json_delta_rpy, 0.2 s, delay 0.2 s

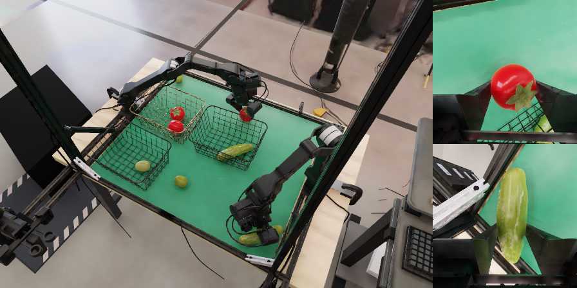R -280 -351 39, -23 -24 -94, 70 63 -34, 44. L 219 -65 41, 3 -35 -94, -32 -89 32, 64. Camera -688 -381 1093, 52 28 -81, 47 -88 0

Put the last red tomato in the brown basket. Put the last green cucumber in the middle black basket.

{"right": {"position": {"x": 34.7, "y": 31.8, "z": 29.0}, "rotation": {"roll": 1.5, "pitch": -1.6, "yaw": -0.6}, "grip": 0.00}, "left": {"position": {"x": -12.6, "y": 37.4, "z": 32.4}, "rotation": {"roll": 3.1, "pitch": 0.4, "yaw": -2.7}, "grip": 0.31}}
